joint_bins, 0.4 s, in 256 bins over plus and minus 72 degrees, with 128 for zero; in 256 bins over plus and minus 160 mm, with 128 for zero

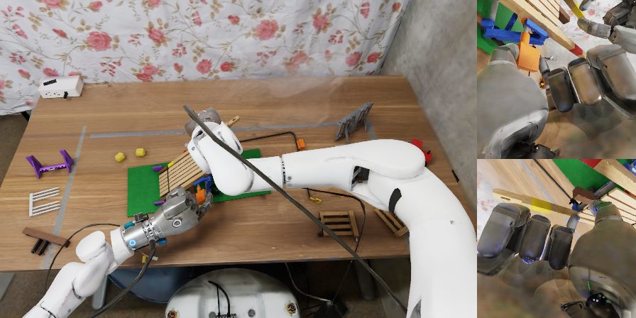R joints 16 -24 -95 -111 -47 -61 59, 564 53 177, 11 -20 -97, -99 -8 -10, 22, tips -43 -149 238, -40 -178 238, -19 -147 138, 2 -149 134, 22 -157 126. L joints 68 47 24 -104 120 5 45, 456 75 99, 90 -25 -37, 7 -74 67, 30, tips -72 149 226, -73 190 227, -35 155 127, -17 158 124, 2 165 116. Camera 33 -8 896, 56 -3 -83, -6 -100 0

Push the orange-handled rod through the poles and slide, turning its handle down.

128 128 128 128 128 128 128 66 128 128 128 128 128 128 128 128 128 128 128 128 128 128 128 126 128 129 129 127 128 128 0 128 128 128 128 128 128 128 128 128 128 128 128 128 128 128
